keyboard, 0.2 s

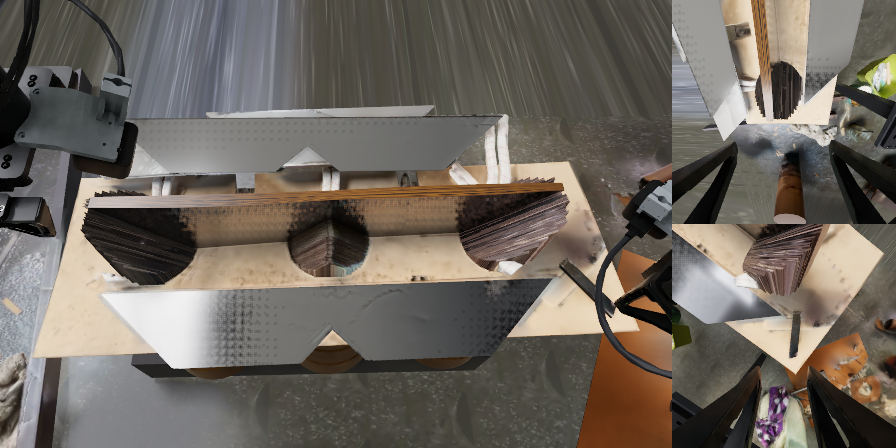R 324 458 182, -23 94 25, 76 1 64, 49. L -256 363 252, -1 100 8, 2 8 -100, 98. Camera 547, 1 87 49, 100 -1 0

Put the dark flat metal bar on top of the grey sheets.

R> f10 w3 e1 x1 L> a1 r1 s1
